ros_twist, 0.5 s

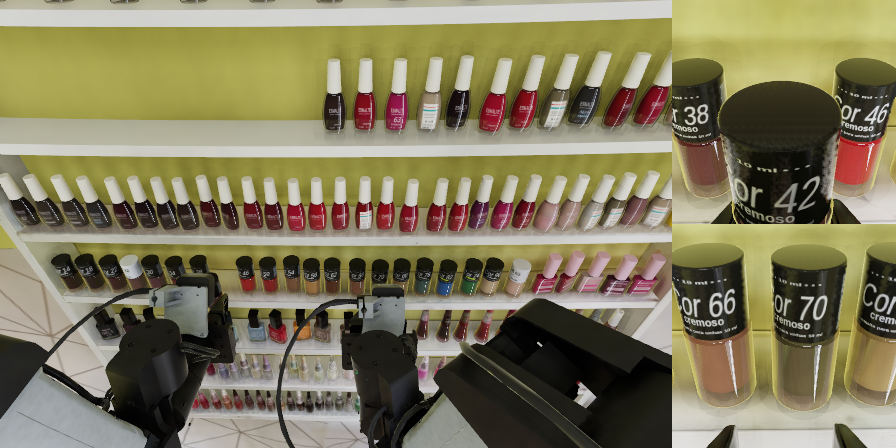R 428 -58 20, 99 0 -17, 0 -100 2, 33. L 420 190 46, 98 0 -17, 0 -100 -1, 28. Camera 50 -14 505, 77 3 -63, 3 -100 -1

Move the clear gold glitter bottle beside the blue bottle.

right_twist: {linear: {x: 0.001, y: -0.049, z: -0.004}, angular: {x: 0.01, y: 0.00, z: 0.01}}
right_gripper: {position: 0.032}
left_twist: {linear: {x: 0.000, y: 0.000, z: 0.000}, angular: {x: 0.00, y: 0.00, z: 0.00}}
left_gripper: {position: 0.017}
